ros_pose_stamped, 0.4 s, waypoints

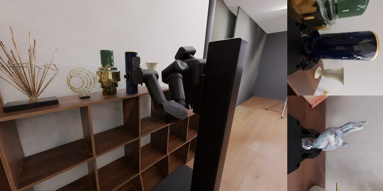R 457 -474 52, 91 0 -41, 0 -100 0, 36. L 343 328 532, 93 -35 -9, -36 -93 0, 76. Camera -498 862 614, 76 -60 -24, -62 -79 0
right_pose: {position: {x: 0.4572, y: -0.4738, z: 0.0521}, orientation: {x: -0.840, y: 0.001, z: -0.543, w: 0.001}}
right_gripper: {position: 0.0365}
left_pose: {position: {x: 0.3434, y: 0.3283, z: 0.5319}, orientation: {x: 0.726, y: -0.134, z: 0.664, w: 0.121}}
left_gripper: {position: 0.0764}

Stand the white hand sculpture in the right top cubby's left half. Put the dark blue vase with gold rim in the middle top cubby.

right_pose: {position: {x: 0.4568, y: -0.4740, z: 0.0718}, orientation: {x: -0.840, y: 0.001, z: -0.543, w: 0.001}}
right_gripper: {position: 0.0000}
left_pose: {position: {x: 0.3429, y: 0.3283, z: 0.5540}, orientation: {x: 0.725, y: -0.135, z: 0.665, w: 0.121}}
left_gripper: {position: 0.0352}
